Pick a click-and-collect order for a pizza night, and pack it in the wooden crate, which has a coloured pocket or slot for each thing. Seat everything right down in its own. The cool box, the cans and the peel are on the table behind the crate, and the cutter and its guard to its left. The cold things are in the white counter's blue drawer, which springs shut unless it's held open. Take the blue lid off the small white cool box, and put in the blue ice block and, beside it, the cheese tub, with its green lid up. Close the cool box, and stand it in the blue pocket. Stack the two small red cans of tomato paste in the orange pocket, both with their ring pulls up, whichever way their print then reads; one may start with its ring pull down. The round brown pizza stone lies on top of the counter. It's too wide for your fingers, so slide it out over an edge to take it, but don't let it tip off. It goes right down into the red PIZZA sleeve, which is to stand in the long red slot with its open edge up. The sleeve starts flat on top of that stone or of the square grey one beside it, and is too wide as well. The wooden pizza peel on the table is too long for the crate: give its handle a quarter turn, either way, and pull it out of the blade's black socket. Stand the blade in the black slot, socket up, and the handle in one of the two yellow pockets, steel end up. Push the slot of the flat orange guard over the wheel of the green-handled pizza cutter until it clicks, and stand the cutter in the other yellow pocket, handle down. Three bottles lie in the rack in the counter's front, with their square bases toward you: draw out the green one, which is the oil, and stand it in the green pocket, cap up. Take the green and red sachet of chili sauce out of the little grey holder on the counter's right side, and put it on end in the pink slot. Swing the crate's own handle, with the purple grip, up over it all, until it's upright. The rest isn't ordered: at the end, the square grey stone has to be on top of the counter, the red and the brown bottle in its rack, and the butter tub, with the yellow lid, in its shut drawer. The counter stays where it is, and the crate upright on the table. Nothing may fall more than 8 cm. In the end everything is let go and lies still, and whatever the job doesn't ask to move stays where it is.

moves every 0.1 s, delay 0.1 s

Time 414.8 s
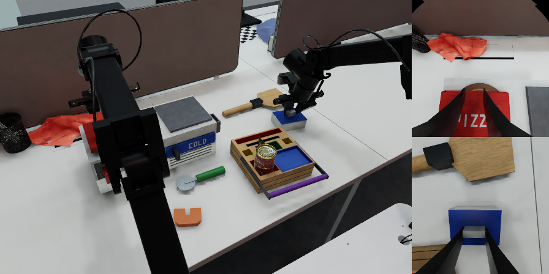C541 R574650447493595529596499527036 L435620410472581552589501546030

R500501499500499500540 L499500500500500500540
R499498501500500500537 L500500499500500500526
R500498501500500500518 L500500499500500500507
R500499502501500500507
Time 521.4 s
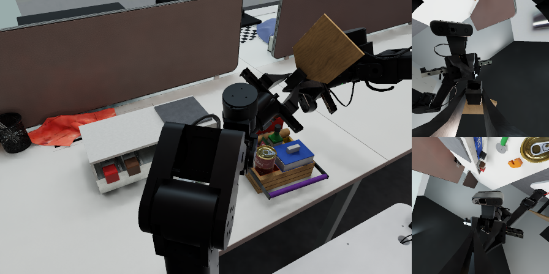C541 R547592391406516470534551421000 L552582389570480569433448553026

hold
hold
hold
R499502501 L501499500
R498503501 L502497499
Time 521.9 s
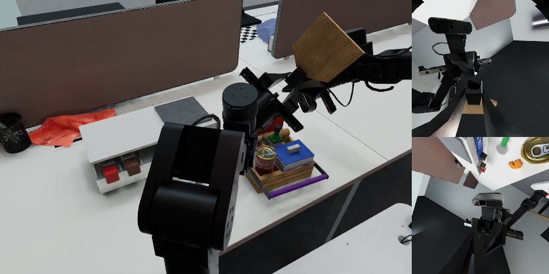C541 R546593391406516471533551421000 L552581389570480569433448553026

R498505502 L502495498
R497506502 L503494498
R497506502 L503494499
R497506502 L503493499
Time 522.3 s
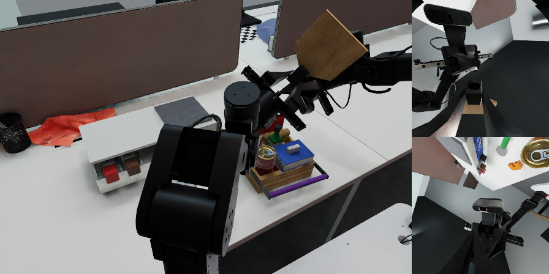C541 R546594392406517471533551420000 L553580388570479569433448553026

R498504502 L502495499
R498505502 L502495499
R498506502 L503494499
R498505502 L502495499
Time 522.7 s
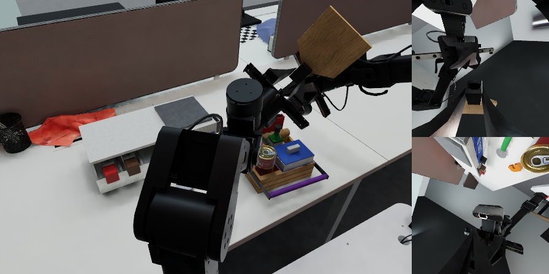C541 R545596393406517471533551420000 L554578387570480569433449553026

R499502501 L501497500
hold
hold
hold
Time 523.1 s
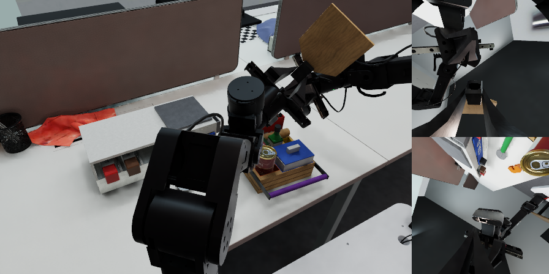C541 R544597393406517471533551420000 L554577387570479569433449553026

hold
hold
hold
hold
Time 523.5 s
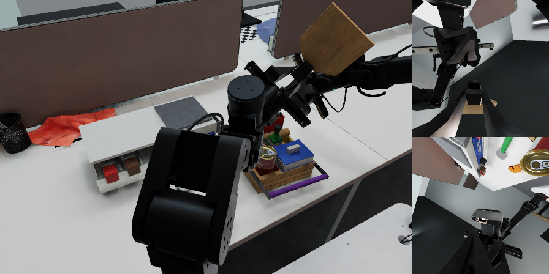C541 R544597393406517471533551420000 L554577387570480569433448553026

R511498503500500499532 L492502490499502502490
R523497507500501499532 L483505480498504505490
R534501512512495503521 L469508474501503516490
R538506515524489507500 L461511474505500526490
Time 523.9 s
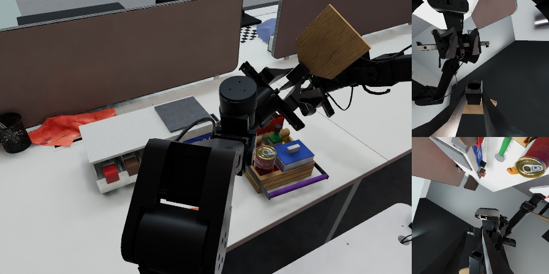C541 R550597396406518472533552421029 L549576382572483567437445554026

R530517513536483510500 L464514485509497537490
R520525508544480512500 L472518495511495543490
R516526505548478514500 L477519501512495546490
R516523506549478516500 L478517501514495547490
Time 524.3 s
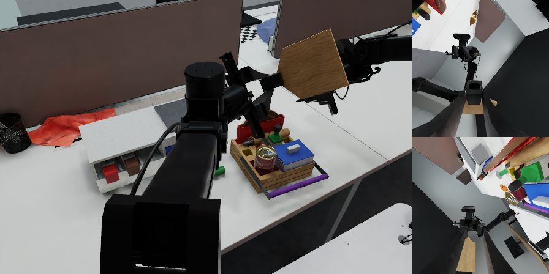C541 R559606404411523461537587467031 L535579378569511571472413541026

R516522508549478516500 L479513502514496548490
R515523509549478515500 L479511502514496548490
R515523510549479515500 L478510502514496547490
R514523511549479515500 L478509502513497547490
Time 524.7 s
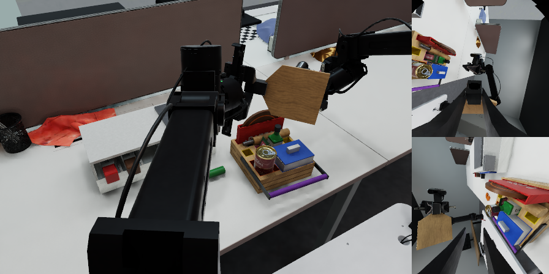C541 R564615408416532456523594525031 L527582379554531578519405525026

R514523513548479514500 L479505502514496547490
R513523514548479514500 L480502503515496546490
R514524515548480514500 L480500503515496546490
R513524515547480514500 L479499504515495545490
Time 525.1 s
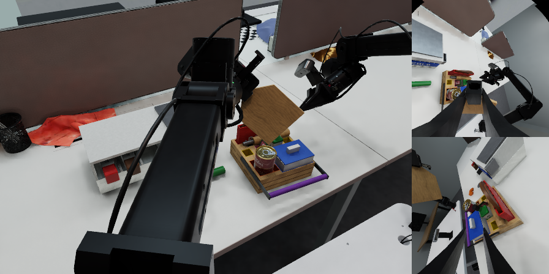C541 R569624414421545459494562579031 L520583379528540587569429511026

R511527514546480513500 L480499503515495545490
R508528514546480514500 L481499503514494545490
R496527505531486509500 L487506501512497541490
R486525498516493505500 L493513499509500537490
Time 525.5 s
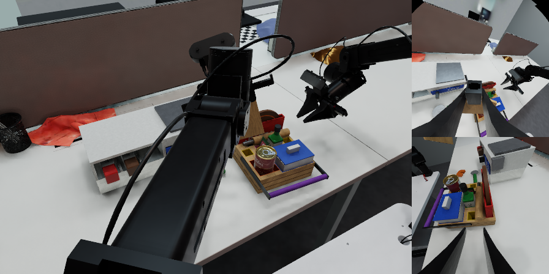C541 R572636420422553468467508594031 L513584380502533594597476506026

R488513496505497502500 L497509500505501522490
R495502498 L499501501503500509490
R501498499 L499497501
R501498498
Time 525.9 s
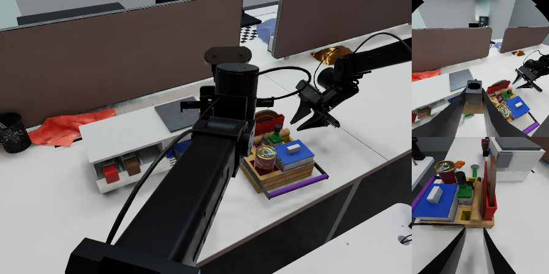C541 R568641419422555470462497592031 L511587380496527596600501504026

R501498498
R501498498
R501498498
R500498499
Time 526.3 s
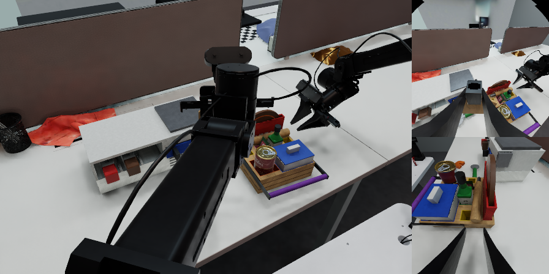C541 R568641419422555469462498592031 L511587380496527596600501504026

hold
hold
hold
hold
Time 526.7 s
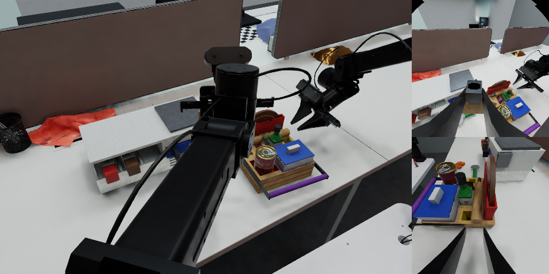C541 R569641419422554469462498593031 L511587380496527596600501504026

hold
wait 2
R497502498499501503500
R494503497498501505500
R491505496498501507500
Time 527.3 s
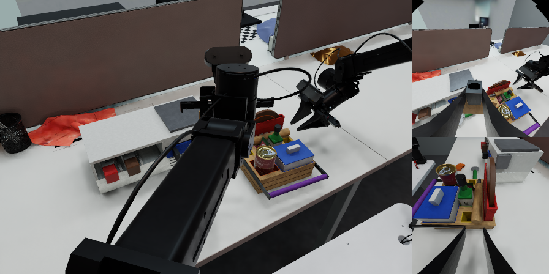C541 R568641418420551469463499593031 L511587380496527596600501504026

R489506496497501509500
R492504497498501506500
R493503497500500504500
R492503498
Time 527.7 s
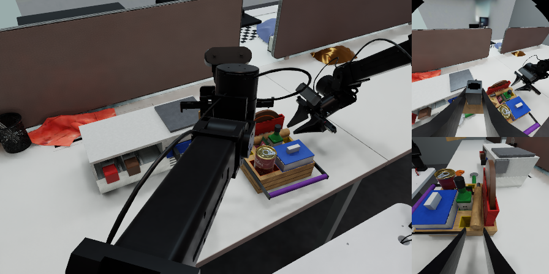C541 R565643417416544469465499594031 L511587380496527596600501504026

R491503497
R492503497
R493503497500501501500
R493503498
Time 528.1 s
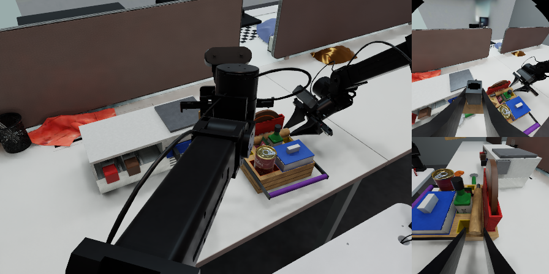C541 R562645416415543469465499594031 L511587380496527596600501504026

R493501499
R496499499
R498498499
R499498500
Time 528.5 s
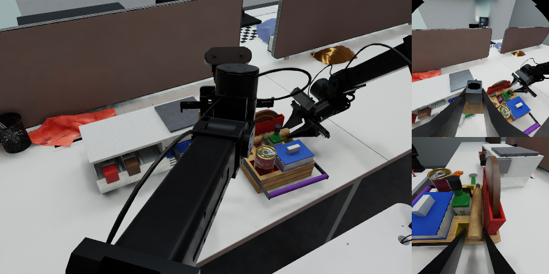C541 R561645415415543469466499594031 L511587380496527596600501504026

R499498500
R499498500
R499498500
hold
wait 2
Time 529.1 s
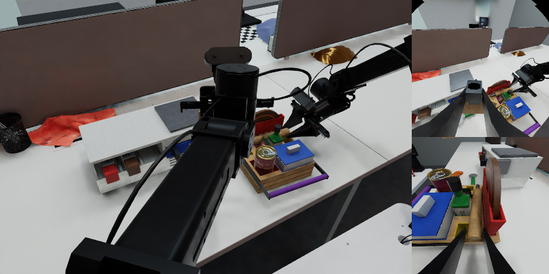C541 R561645416415543470466498594031 L511587380496527596600501504026

R500500500500499500468
R500500500500499500468
R500500500500500500477
R500501500500500500477
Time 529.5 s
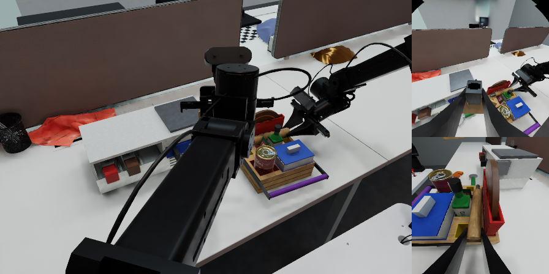C541 R561644416415543469465498594023 L511587380496527596600501504026

R500501500500500500477
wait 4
R503499499499499499490
R507499498
R512498500
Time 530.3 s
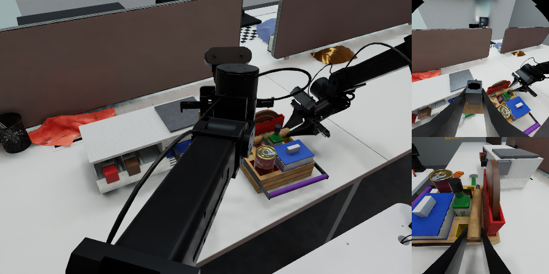C541 R561644415415543468464498593023 L511587380496527596600501504026

R516497502
R520498504498499499490
R521500504
R523501504
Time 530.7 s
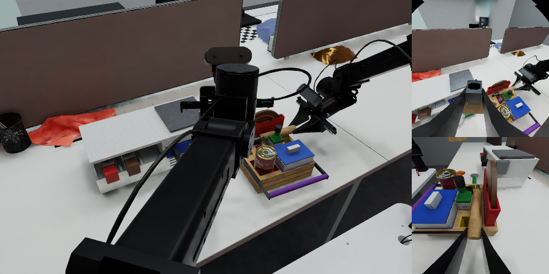C541 R567643417415543468464499593023 L511587380496527596600501504026

R523500504
R523500504499499498490
R524501504499498497490
R528501505499498498490
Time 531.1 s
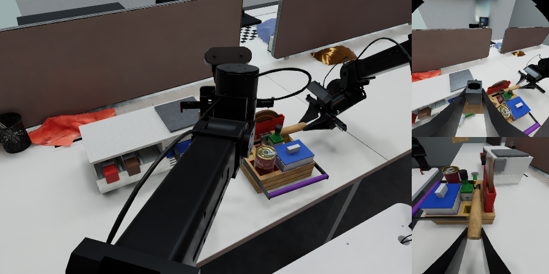C541 R575643420415542468464499593023 L511587380496527596600501504026

R533500505
R535500507
R534500509
R537502513500504500490
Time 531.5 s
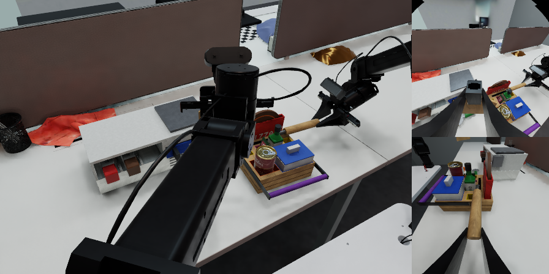C541 R586643425415543468464499593023 L511587380496527596600501504026

R540503517501509500490
R543507521502517500490
R544511521502522500490
R542515517501527501490
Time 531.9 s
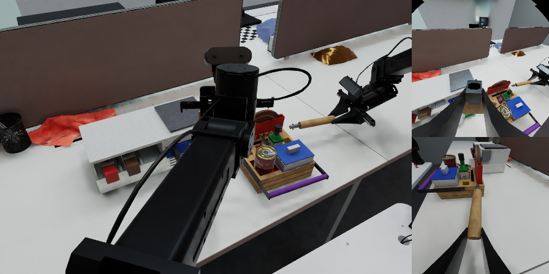C541 R604646433411543486483496599023 L511587380496527596600501504026

R540516514501530502490
R530520507500522501490
R521522504499514500490
R509518499498506501490
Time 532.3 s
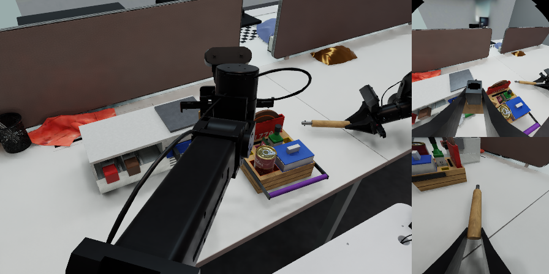C541 R617654436411543513513496599023 L511587380496527596600501504026

R503514497497501501490
R501507497
R501502498
hold
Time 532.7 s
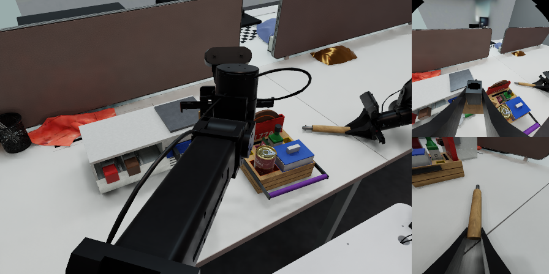C541 R617658435411543513513498599023 L511587380496527596600501504026

hold
hold
hold
hold
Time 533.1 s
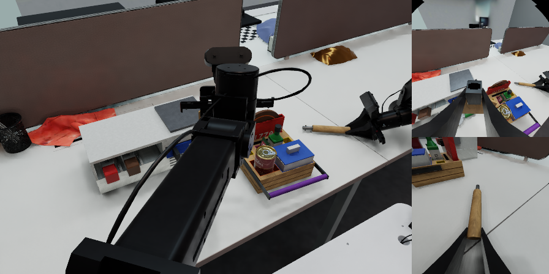C541 R618658435411543513513498599023 L511587380496527596600501504026

hold
hold
hold
R500500500500500500515
R500500500500500500515
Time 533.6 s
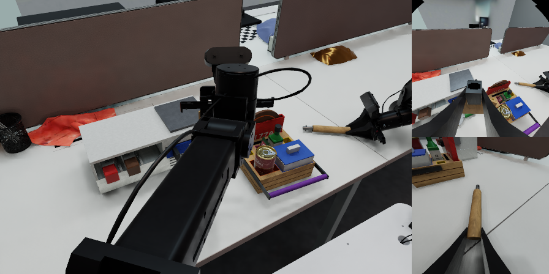C541 R618658435411543513514499599025 L511587380496527596600501504026

R500500500500500500512
hold
hold
hold
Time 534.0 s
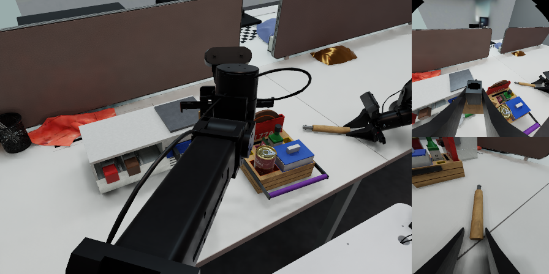C541 R618658435411543513514499599037 L511587380496527596600501504026

hold
R503491499
R505482499
R499479500498501487500
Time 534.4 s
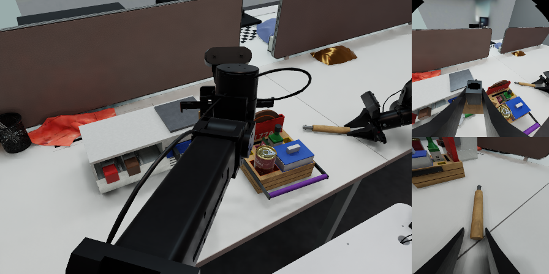C541 R618656435410543513514499599037 L511587380496527596600501504026

R492482501497500474500
R486492504496500464500
R485502504494502462500
R487505504494504460500
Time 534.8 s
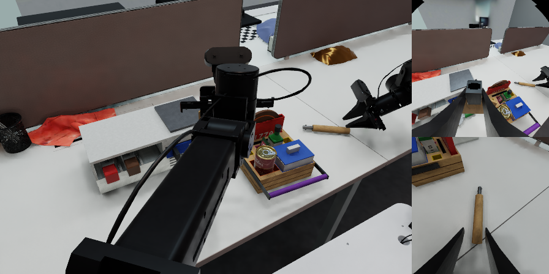C541 R614650435428569509511498599037 L511587380496527596600501504026

R488503505496504460500
R489501506497504461500
R489500504496504461500
R490501504496504460500
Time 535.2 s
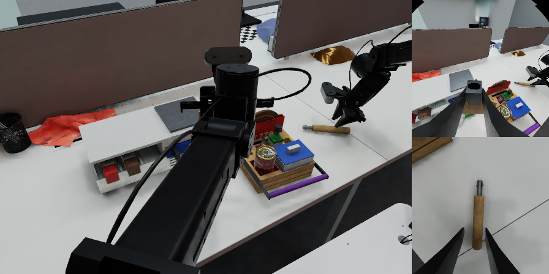C541 R606650436475597504509498600037 L511587380496527596600501504026

R491501502496504459500
R491499501496504460500
R492497501497503460500
R499497500499503474500
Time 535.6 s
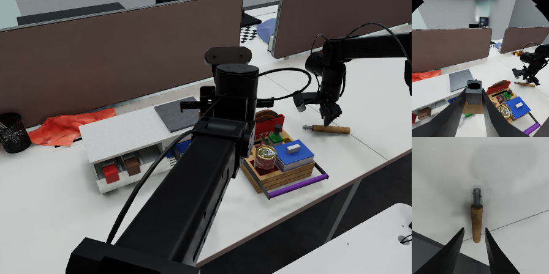C541 R599651438523597498509500600037 L511587380496527596600501504026

R506497499501502487500
R509495503502502495500
R506497505503501497500
R503498503502500497500
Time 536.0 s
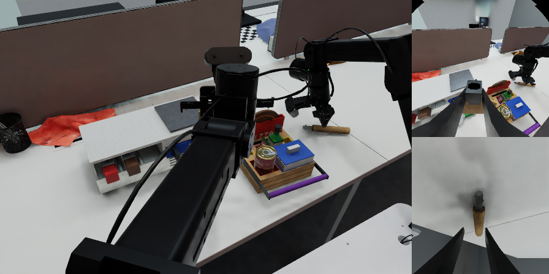C541 R599651437532595496511501599037 L511587380496527596600501504026

R503498503502500497500
R502498502
R501499501
hold
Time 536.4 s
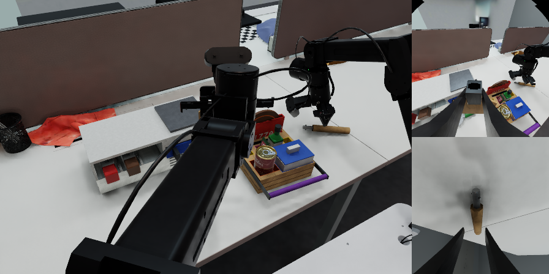C541 R600650437534594497511499599037 L511587380496527596600501504026

hold
hold
R501507501
R501513502
R500515503
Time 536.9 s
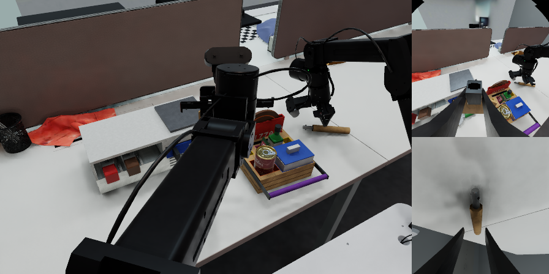C541 R600651437535594497511499599037 L511587380496527596600501504026

R499509502
R500507502
R500508501
R500509501
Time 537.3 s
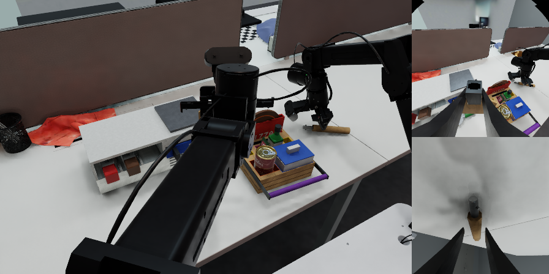C541 R600655438535594497511499599037 L511587380496527596600501504026

R500509501
R500509501
R500508501
R500505501
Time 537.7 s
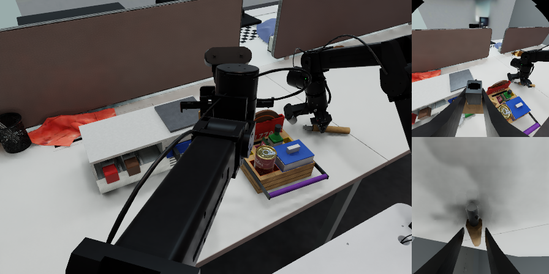C541 R600658438535594497511499599037 L511587380496527596600501504026

R501502501
hold
hold
hold
R500501501501501500462
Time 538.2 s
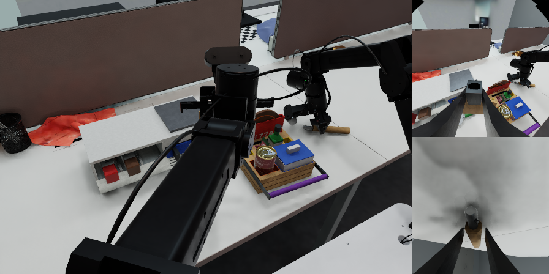C541 R600659438535594497511499599037 L511587380496527596600501504026

R500501500501501500462
R500500500500500500478
R500500500500500500479
R500500500500500501479
R500500500500500501479
hold
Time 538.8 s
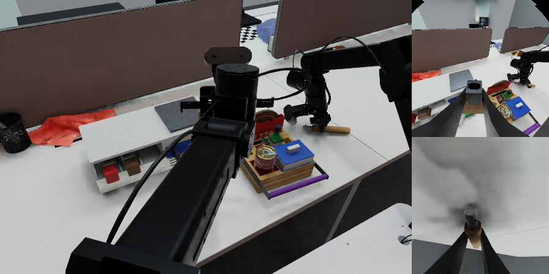C541 R600659438535594498511498599022 L511587380496527596600501504026

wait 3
R500492496498500501490
R500484492495499501490
R496469491494498506490
R492459492495496511490
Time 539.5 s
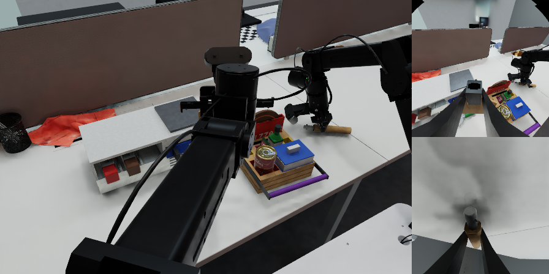C541 R600655436531595493511503599022 L511587380496527596600501504026

R488452493495494522490
R486450492494493531490
R482454491494492536490
R479459490495492536490
